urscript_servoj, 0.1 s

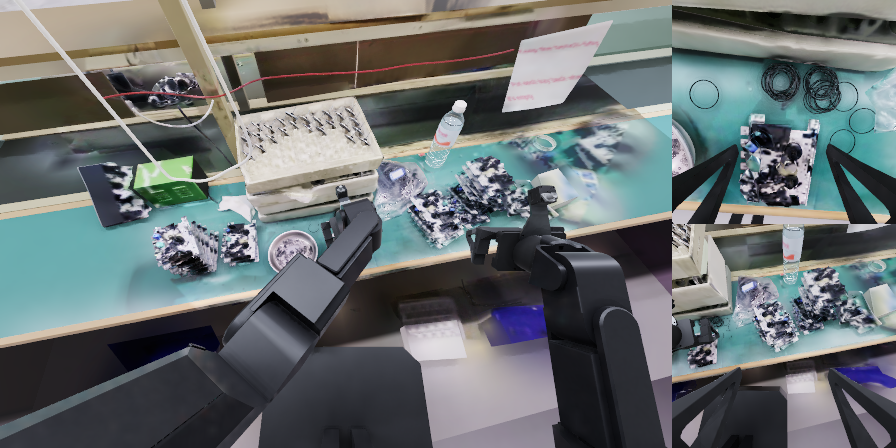R joints 14 13 -9 -122 -16 0 64, 445 -284 209, 70 0 -71, 0 -100 -1, 99. L joints 22 13 -34 55 14 52 -61, 547 -8 24, 23 6 -97, 30 -95 1, 99. Torso joints 12. Base. Camera 219 24 647, 50 1 -87, 0 -100 -1
servoj([0.2517, 0.2287, -0.1558, -2.1260, -0.2819, 0.0043, 1.1121]) # right
rq_move(2) # right
servoj([0.3903, 0.2353, -0.5899, 0.9627, 0.2530, 0.9101, -1.0568]) # left
rq_move(2) # left
set_torso([0.012])
set_base([0.000, 0.000, 0.0000])

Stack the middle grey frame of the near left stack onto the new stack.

servoj([0.3903, 0.2333, -0.5990, 0.9634, 0.2511, 0.9217, -1.0755]) # left
rq_move(0) # left
set_base([0.000, 0.000, 0.0001])
